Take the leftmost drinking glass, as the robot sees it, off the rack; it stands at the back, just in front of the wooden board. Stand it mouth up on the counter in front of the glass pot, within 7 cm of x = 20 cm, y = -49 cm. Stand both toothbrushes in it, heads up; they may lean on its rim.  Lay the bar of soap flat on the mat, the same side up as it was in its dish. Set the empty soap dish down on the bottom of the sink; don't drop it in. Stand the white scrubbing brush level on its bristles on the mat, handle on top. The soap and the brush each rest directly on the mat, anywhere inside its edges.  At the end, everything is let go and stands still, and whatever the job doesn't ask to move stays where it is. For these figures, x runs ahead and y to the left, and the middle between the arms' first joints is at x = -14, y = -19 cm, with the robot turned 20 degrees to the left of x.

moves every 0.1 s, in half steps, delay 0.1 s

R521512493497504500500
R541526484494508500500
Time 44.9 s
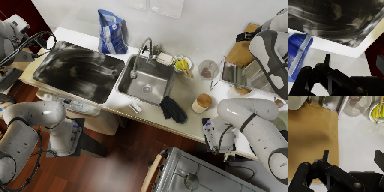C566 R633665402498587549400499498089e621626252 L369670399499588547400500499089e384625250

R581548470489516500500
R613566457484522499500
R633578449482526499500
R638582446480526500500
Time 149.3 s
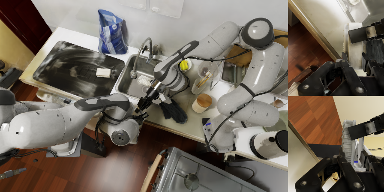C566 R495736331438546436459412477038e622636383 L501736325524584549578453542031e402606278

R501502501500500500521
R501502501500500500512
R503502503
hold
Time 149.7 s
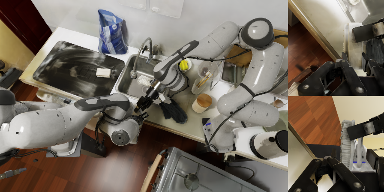C566 R494736331438545436459412477063e622636383 L501736325524584550578453542031e402606278

hold
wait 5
R513490513
R526482525
R550458544 L483492506
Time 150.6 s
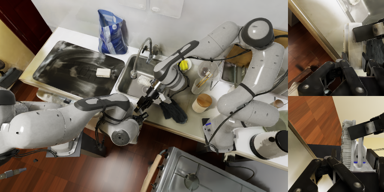C566 R495736331438545436459412477063e623635383 L501736325524584550578453542031e402606279

R572438555 L465484510499498501490
R584412535 L427488537493492507490
R592402510503502494500 L393498560487486516490
R579420486504500493500 L367512577482482524490
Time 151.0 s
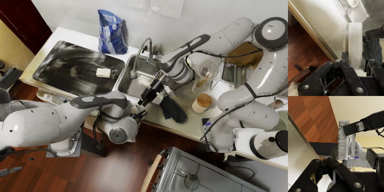C566 R501726339436542435462410479063e633628376 L498733328523583550576452544031e398605280

R566444476506500491500 L356524582476480530490
R544476479506500491500 L353532580473478530490
R524488487503500494500 L355534578473480530490
R511494494 L357534578475482528490
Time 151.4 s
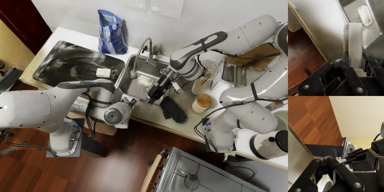C566 R510717337438544435460411478063e643619365 L481734343509589545575464556031e392601288

R504492499 L360532578477482526490
R501490501 L363534578477484523490
R500490500 L366536578479484521490
R501490501 L370540580480486520490
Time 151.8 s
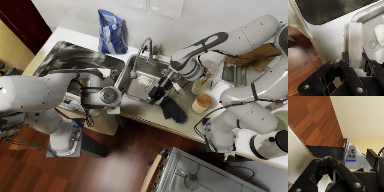C566 R511717337439545435459412478063e643618364 L462738357495593536572478566031e390599294

R500494500e504494490 L372544584480488520490
R499496501e501494493 L374546587482490518490
L377548589482490518490
L387552582482492516490
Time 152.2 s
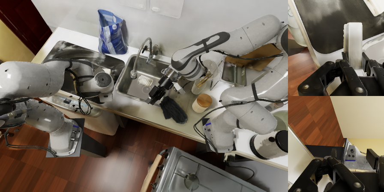C566 R511716337438545436459412477063e644617363 L445742372485594530567488573031e392598300

L398552577482492513490
L428562558483494509490
L449572543486496506490
L476578521487498501490
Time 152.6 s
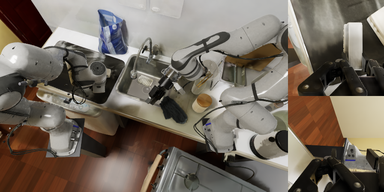C566 R511716337438545436458412478063e644617363 L429748384476594525564496577031e395598313

L494582503490498499490
L506570494490498499490
L510560490492498497490
L507540490493498499490
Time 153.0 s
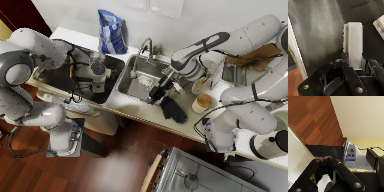C566 R511716337438545436458412478063e643617362 L426757387476594522564498577031e395600329

L501526493
L497514494
L493508496
L493506496
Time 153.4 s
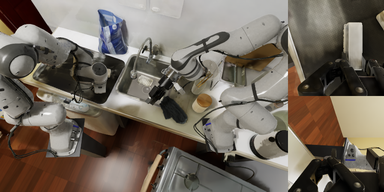C566 R511716337438545436459412477063e643617362 L428760386477595520563499577031e395602336

L491506494
L491506494
L493506493
L496504493
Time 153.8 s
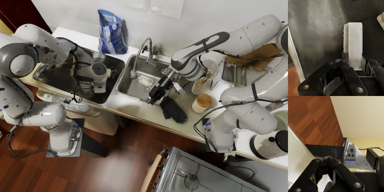C566 R511716337438545436459412477063e643617362 L427760387476595520563499578031e395602336

L499502493
L499500496
hold
hold
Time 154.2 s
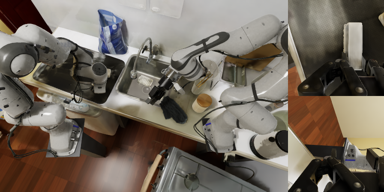C566 R511716336438545436459412477063e643617362 L427761386476595520563500577031e395602337

hold
hold
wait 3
L500500500500500500532
L500500500500500500532
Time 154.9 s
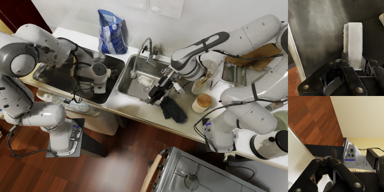C566 R511716337438545436459412477063e643617362 L427761386476595520563500577031e395602337

L500500500500500500532
L500498500500500500523
L500498500500500500514
L500498500500500500505
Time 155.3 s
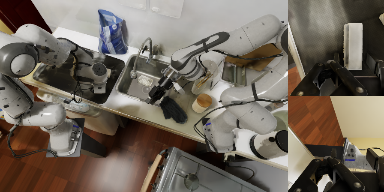C566 R511716337438545436459412477063e643617362 L427761386476595520563500577061e395602337

hold
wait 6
L504482496
L508466494
L513432490
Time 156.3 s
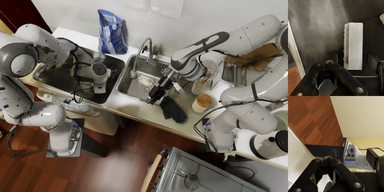C566 R511716337438545436459412477063e643617362 L427761386476595518563501578064e395601335

L514402489
L507380493507506501500
L497366497510508504500
L489382500510508504500
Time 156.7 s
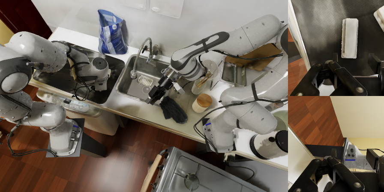C566 R511716337438545436459412477063e643617362 L431750384477596515561503579064e395599321

L484404501508506503500
L484442501507504501500
L486470500
L489490497
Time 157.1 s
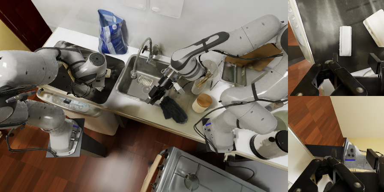C566 R511716337438545436459412477063e643617362 L431737384476595520563499578064e392598302

L492498497
L496500499
hold
hold
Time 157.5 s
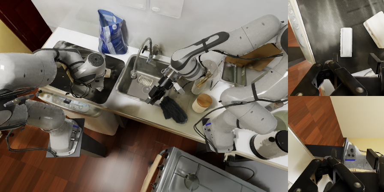C566 R511716337438545436459412477063e643617362 L430736384476595521563499578064e391598299

hold
hold
hold
hold
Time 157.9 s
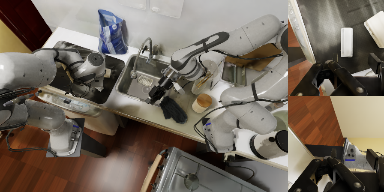C566 R511716337438545436459412477063e643617362 L429736384476595520564500577064e391598300

hold
hold
hold
hold
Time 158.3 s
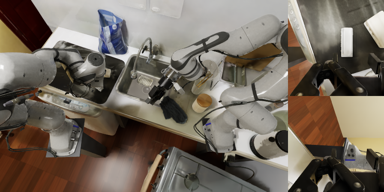C566 R511716337438545436459412477063e643617362 L429736384476595520564500577064e391598300

hold
hold
hold
hold
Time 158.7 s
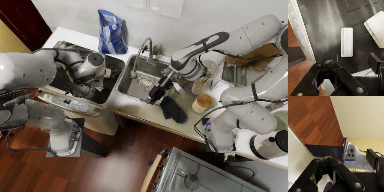C566 R511716337438545436459412477063e643617362 L429736384476595520564500577064e391598300

hold
hold
hold
hold
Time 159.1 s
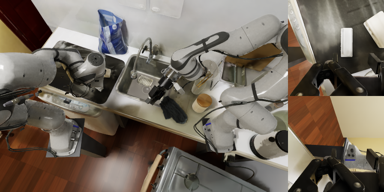C566 R511716337438545436459412477063e643617362 L429736384476595520564500577064e391598299

done
